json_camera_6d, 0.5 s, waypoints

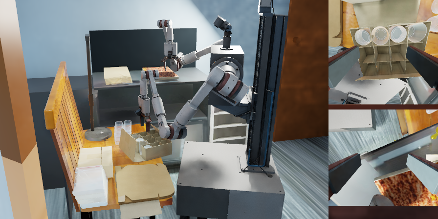R 51 -267 2230, 5 94 33, -98 -1 17, 78. L -110 111 1858, 1 94 34, -41 -31 86, 78. Camera 897, 0 -94 -34
{"right": {"position": [0.051, -0.267, 2.230], "rotation": [-0.168, 0.331, -0.928, -0.985, -0.010, 0.174], "gripper": 0.078}, "left": {"position": [-0.110, 0.111, 1.858], "rotation": [-0.911, 0.152, -0.382, -0.411, -0.305, 0.859], "gripper": 0.078}}

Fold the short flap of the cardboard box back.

{"right": {"position": [0.051, -0.267, 2.230], "rotation": [-0.168, 0.331, -0.928, -0.985, -0.012, 0.174], "gripper": 0.078}, "left": {"position": [-0.086, 0.097, 1.890], "rotation": [-0.877, 0.163, -0.451, -0.480, -0.299, 0.825], "gripper": 0.078}}
